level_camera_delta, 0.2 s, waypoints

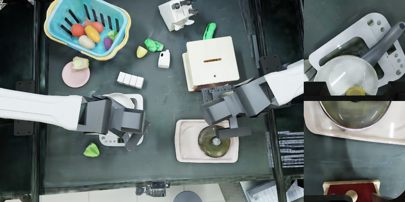R 206 654 119, -3 100 8, -99 -2 -13, 70. L -146 641 52, 3 100 5, -53 6 -84, 32. Camera 721, -1 99 13, 100 1 0

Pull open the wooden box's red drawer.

R503506504499498498499 L509500500500500494468
